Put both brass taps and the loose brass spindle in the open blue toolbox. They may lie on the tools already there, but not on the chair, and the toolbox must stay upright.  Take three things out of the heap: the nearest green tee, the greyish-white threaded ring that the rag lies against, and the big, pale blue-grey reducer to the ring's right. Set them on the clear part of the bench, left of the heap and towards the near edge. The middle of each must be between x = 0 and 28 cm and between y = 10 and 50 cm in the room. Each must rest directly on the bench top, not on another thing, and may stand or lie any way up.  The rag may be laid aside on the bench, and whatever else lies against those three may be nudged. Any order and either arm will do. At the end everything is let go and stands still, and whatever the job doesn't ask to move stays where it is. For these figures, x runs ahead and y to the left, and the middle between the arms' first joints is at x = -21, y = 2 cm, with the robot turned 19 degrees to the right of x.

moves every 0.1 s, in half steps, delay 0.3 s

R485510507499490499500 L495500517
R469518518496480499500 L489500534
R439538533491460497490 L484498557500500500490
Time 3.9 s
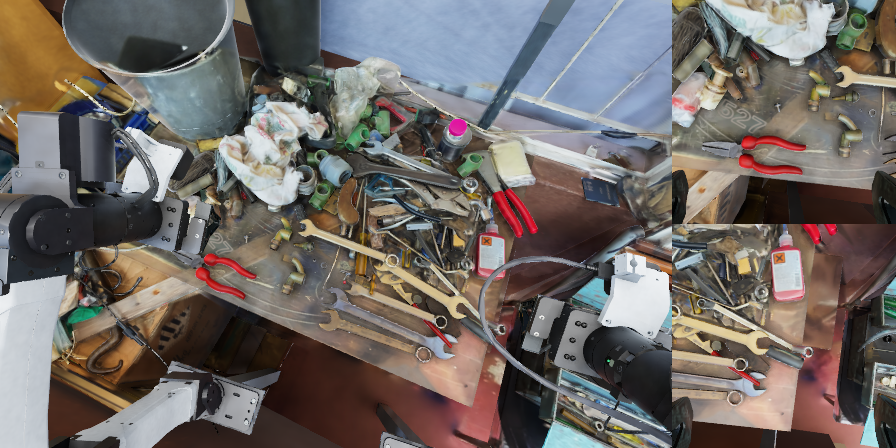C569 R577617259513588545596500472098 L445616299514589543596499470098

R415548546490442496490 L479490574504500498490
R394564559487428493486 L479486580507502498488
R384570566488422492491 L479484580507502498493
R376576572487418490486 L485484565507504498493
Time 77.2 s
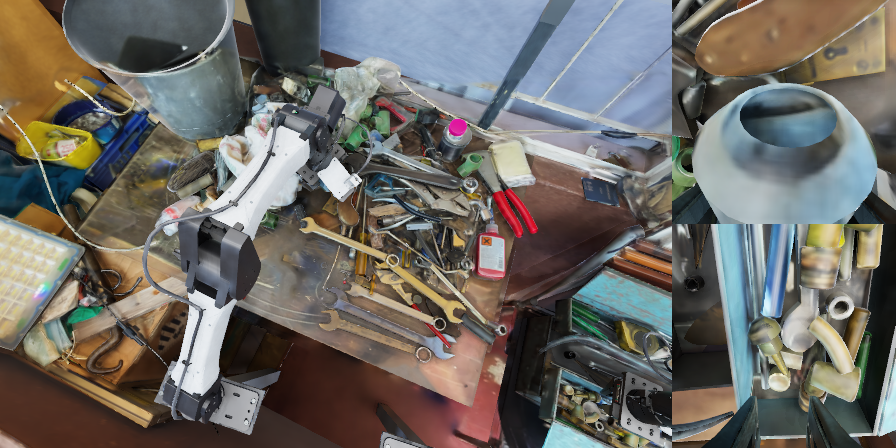C569 R645696223504600497455499411028 L493665344510597524428524434060

R507458501501502493500 L407480414522466491490
R513458504504502490500 L390488436524456490490
R517458505503500489500 L383492460524450490490
R517458505503500489500 L382496476524448492490
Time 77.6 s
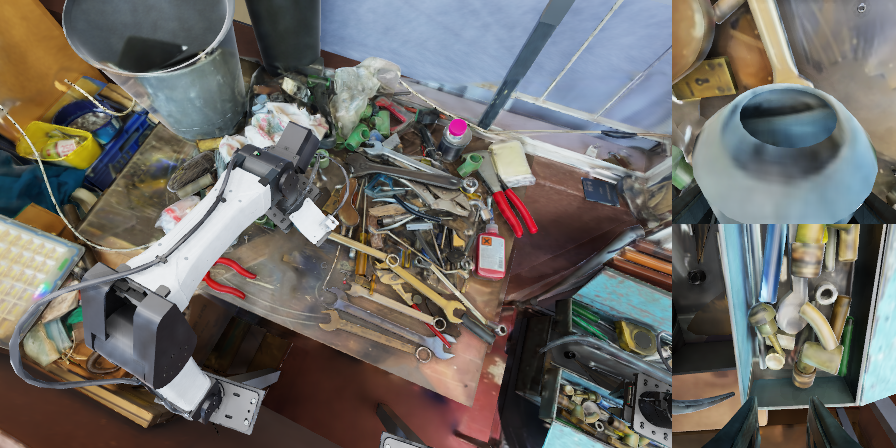C569 R643694222500600495455496411028 L478663315505598520434519428060

R517462505503500489500 L415492493522458494490
R516472504503502491500 L441488501521468495490
R509488503 L472480515520482494490
L489476520518490495490
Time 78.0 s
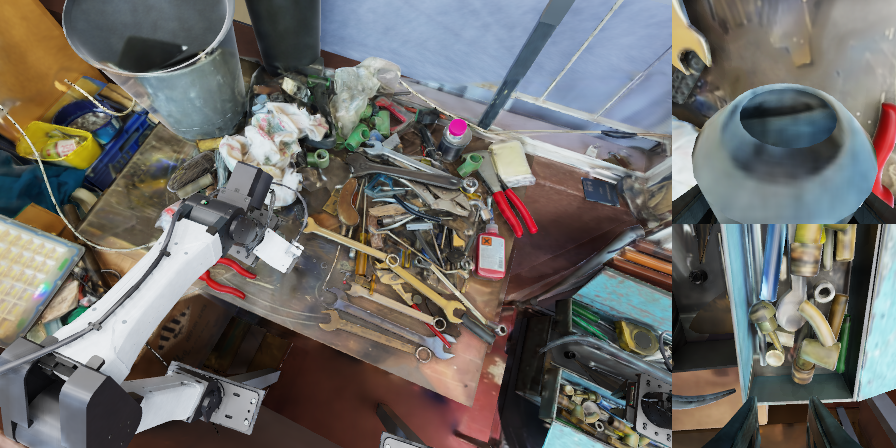C569 R644690223503600496455498411028 L458667304500597524453521414060

R499506499 L496474521517494494490
R499506499 L498474520515494495490
R499506499 L499476518515496495490
R499506499 L499476518515496495490
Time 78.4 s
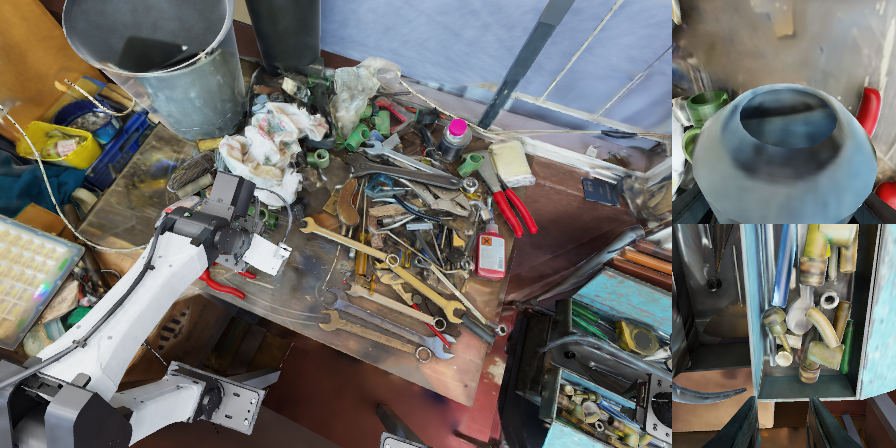C569 R646688223505600497455500411028 L455668304498597525459522412060

R499506499 L499478516513496495490
R499506499 L499486510508498497490
R497506500 L500496506
R497506500
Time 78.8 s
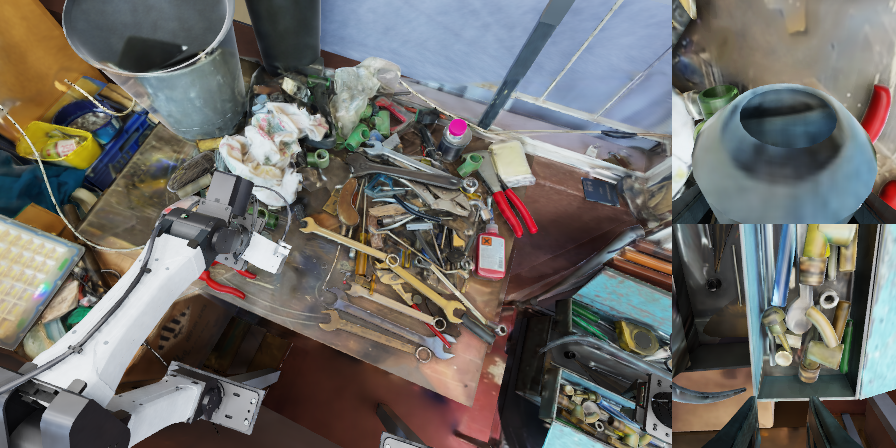C569 R646688223505600497455500411028 L455665306500595530460528412060

R497506500
R499506499
R499504499
R500504500 L500520497
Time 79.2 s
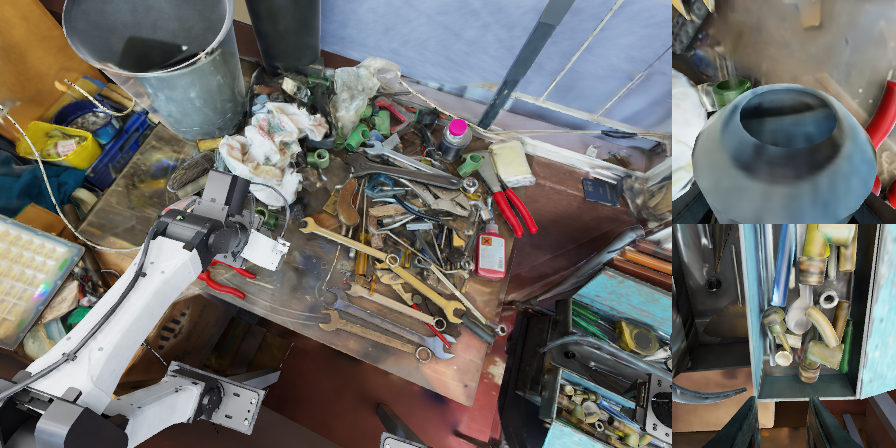C569 R646688223505600497454500411028 L455664306500595532461530413060

R499504501 L500538497
R499504501 L499560499
R499504499 L502570504
R499504499 L503568511
R499504499 L505564513
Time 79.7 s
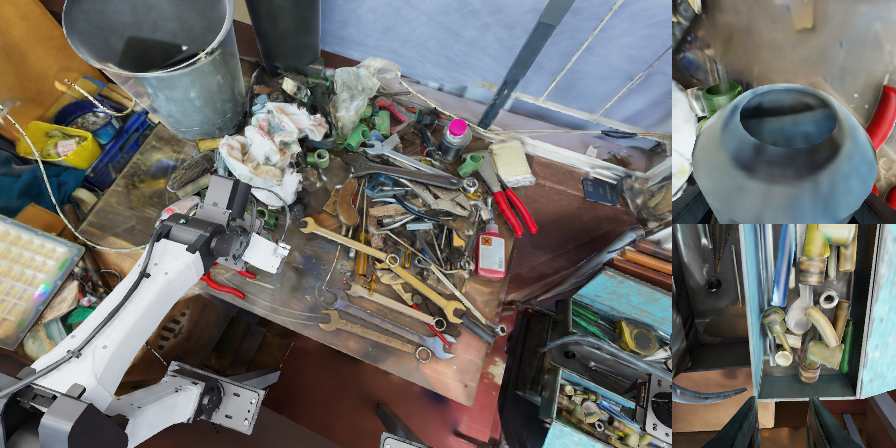C569 R646688223505600497454500411028 L455669305500595531461528412060

R499504501 L505548515
R500504500 L506536514
R499504499 L505522513
L503516508
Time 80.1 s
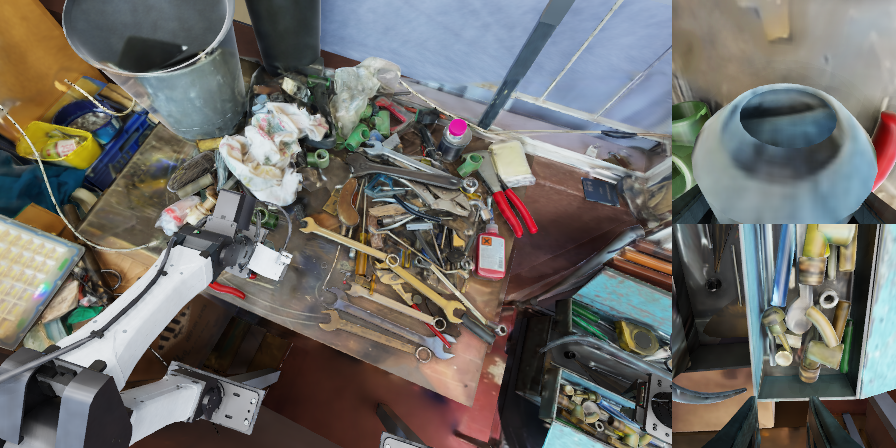C569 R646688223505600497454500411028 L454679304500595531461528412060

L503512506
L501512501
L501514499
L501514499
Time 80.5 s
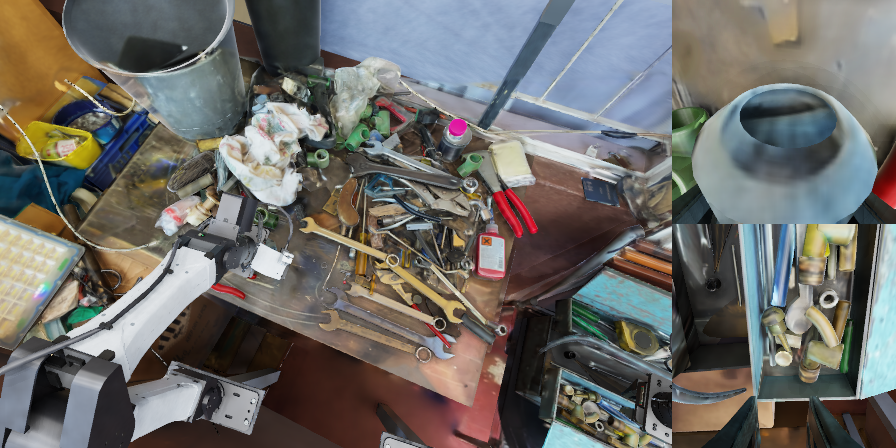C569 R646688223505600497454500411028 L455680306500594534461531413060

L500512497
L501506499
hold
hold
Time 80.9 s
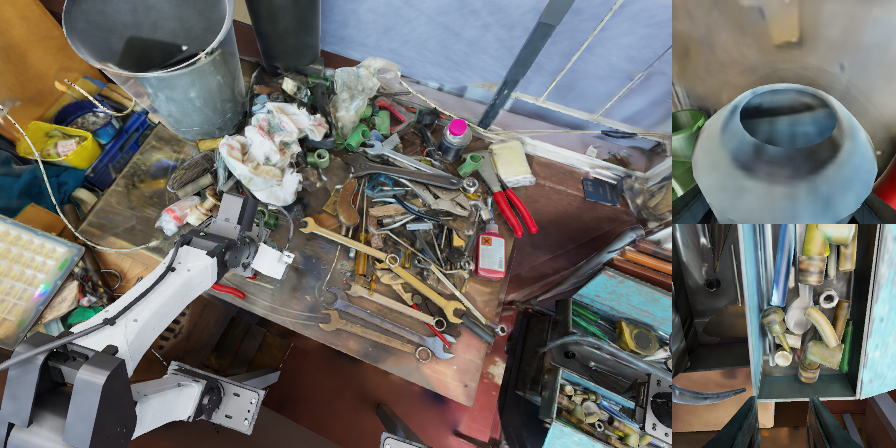C569 R645688223505600497454499411028 L455682306500595532461530413060

hold
L500500500500500500516
L500500500500500500516
L500500500500500500515
hold
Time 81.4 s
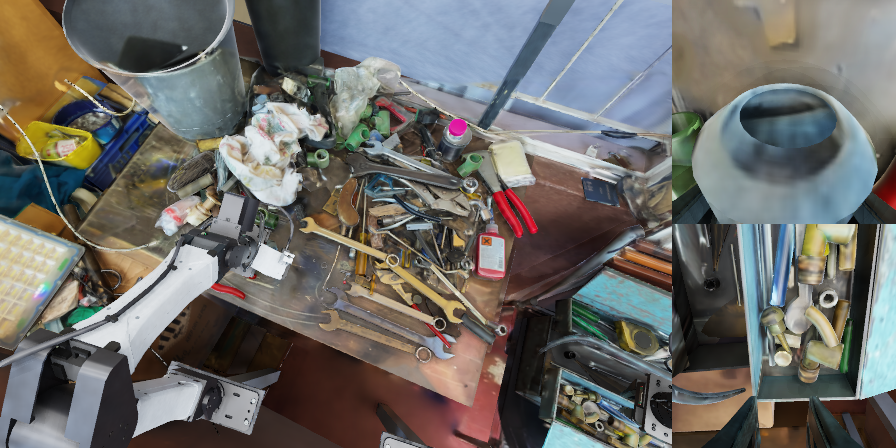C569 R645688223505600497454499411028 L455682306500595532461529413060

hold
hold
L500482494
L501466493
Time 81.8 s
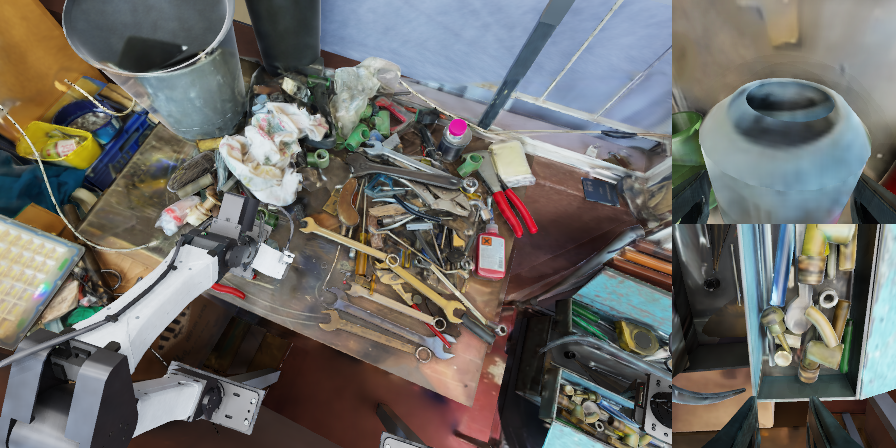C569 R645688223505600497454499411028 L455682306500595532461530413075

L500428489
L501392487
L501374487
L499380477
L495416470
L495442468492500503500
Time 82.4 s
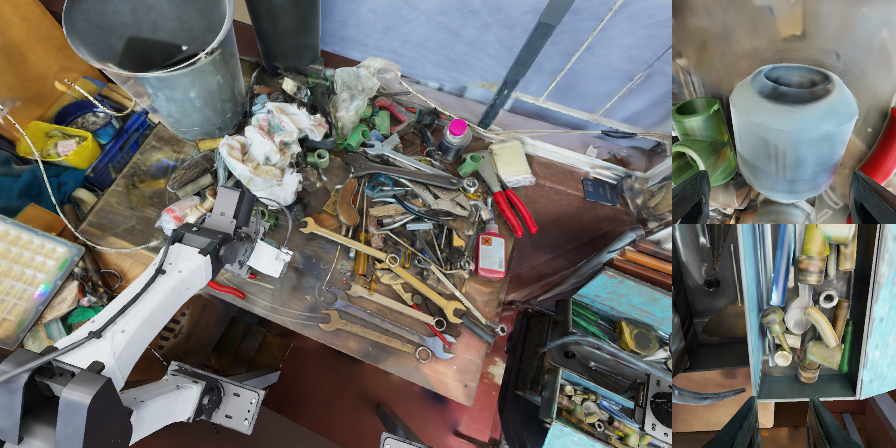C569 R645688223505600497454499411028 L455670306501594534461532413075

L497468472492500503500
L500478480
L501480487
L503480494
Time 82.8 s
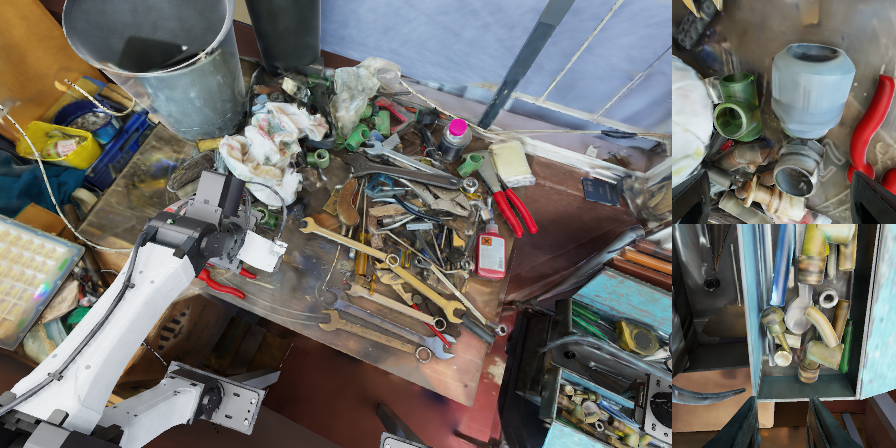C569 R645688223505600497454499411028 L454660304500595531461529412075

L503478497
L504478498
L503480500
L500486500
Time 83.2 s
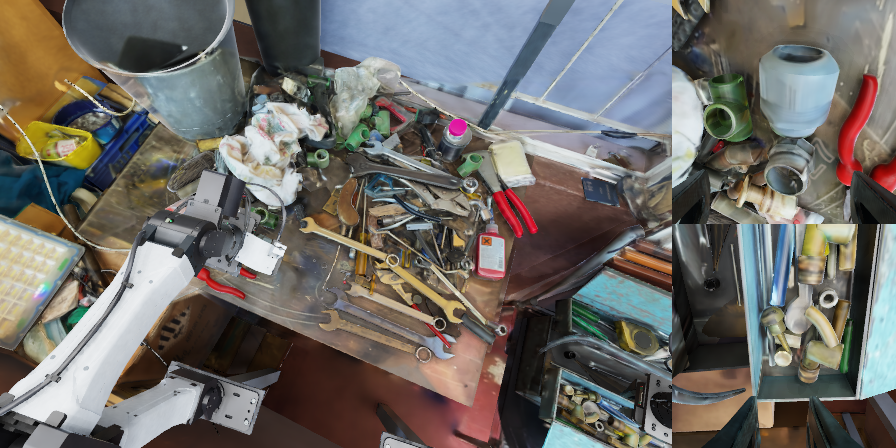C569 R645688223505600497454499411028 L454660303500595530461528412075

L500494500
hold
hold
hold
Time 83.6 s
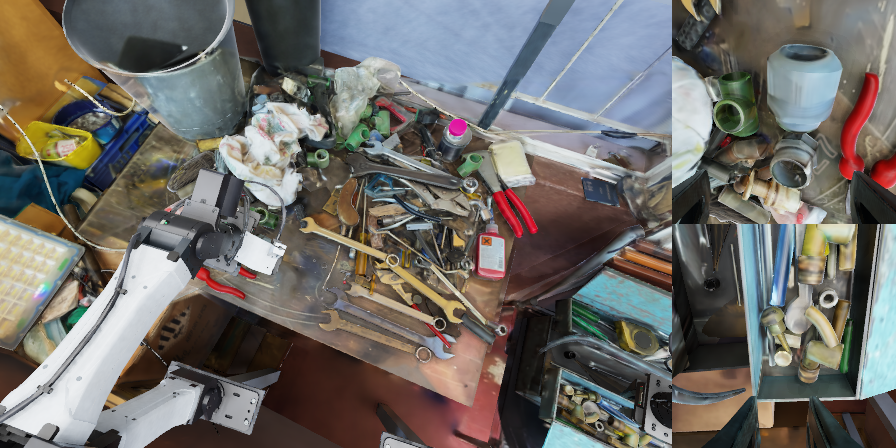C569 R645688223505600497454499411028 L455657303500595532461530413075

hold
hold
hold
hold
